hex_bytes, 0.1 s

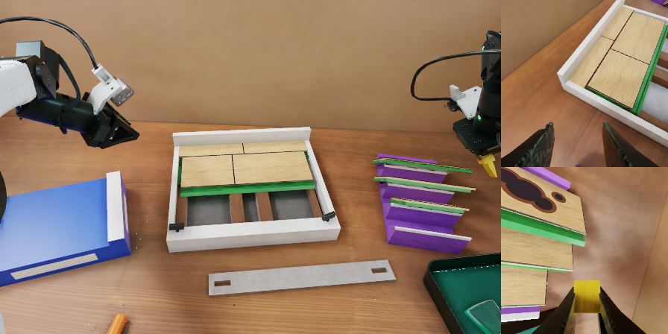R 458 412 486, 40 89 23, 89 -44 14, 20. L -236 429 550, 61 65 45, 59 0 -80, 41. Camera 590, 2 69 72, 100 -3 0

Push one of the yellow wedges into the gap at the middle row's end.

8867827E881487E82AEDB800800800800800800914
